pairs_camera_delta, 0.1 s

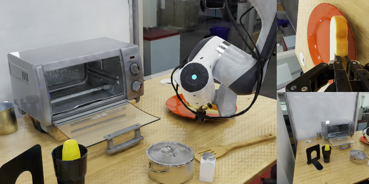R 215 46 1172, 25 24 94, -18 96 -19, 10. Camera 519, 0 -94 -34

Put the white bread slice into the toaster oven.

position x=+7 y=-6 z=-5 rotation rx=-2.0 ry=+0.5 rz=+0.1 grip=-10
